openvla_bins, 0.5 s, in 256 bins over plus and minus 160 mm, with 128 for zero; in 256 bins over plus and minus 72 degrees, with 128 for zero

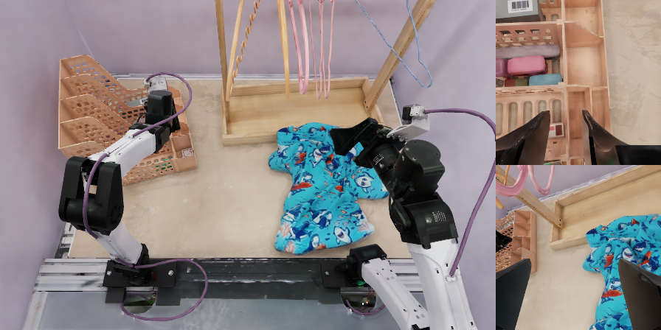R 237 -68 719, -21 -75 63, 87 16 47, 87. L -263 -145 1018, -20 -43 88, 97 -21 12, 31. Camera 953, 0 -48 -88

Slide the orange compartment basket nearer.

128 128 128 128 128 128 255 128 127 130 128 128 129 90
